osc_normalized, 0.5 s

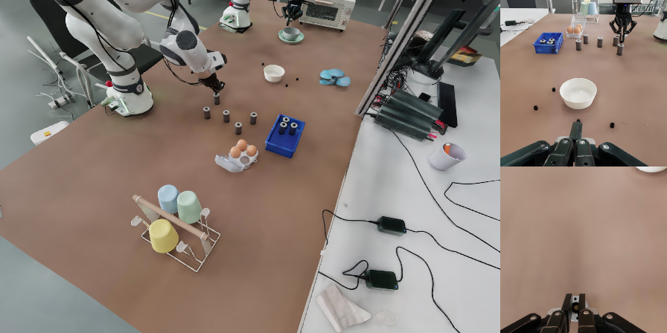R 301 -299 79, -3 50 -86, 100 5 0, 11. L 421 308 202, 8 -86 -50, -100 -10 0, 0. Camera 832 -1083 769, -21 54 -82, 89 45 6

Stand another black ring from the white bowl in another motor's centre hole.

[0.000, -0.001, -0.014, 0.004, 0.002, 0.003, 1.00, 0.000, 0.000, 0.000, 0.000, 0.000, 0.000, 0.99]
